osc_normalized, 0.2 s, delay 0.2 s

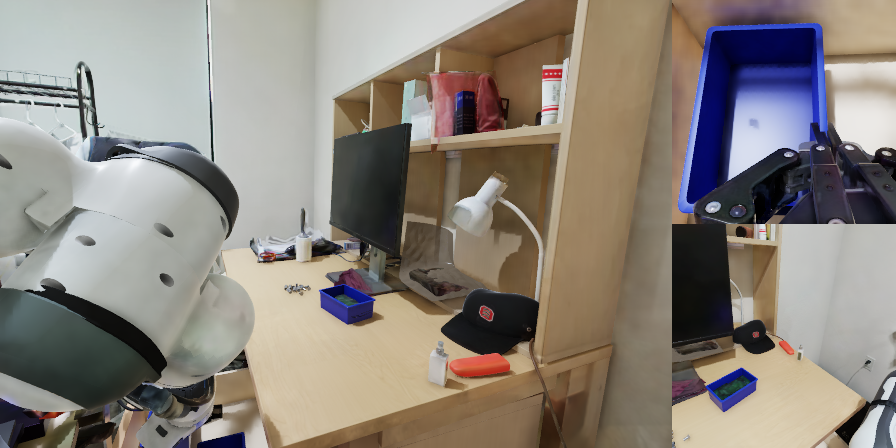R 319 166 -185, 12 65 -75, 96 -26 -7, 4. Camera 191 -551 390, 58 80 -16, 81 -59 2

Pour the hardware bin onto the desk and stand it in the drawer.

[0.000, 0.000, 0.000, 0.002, -0.002, -0.003, 0.54]
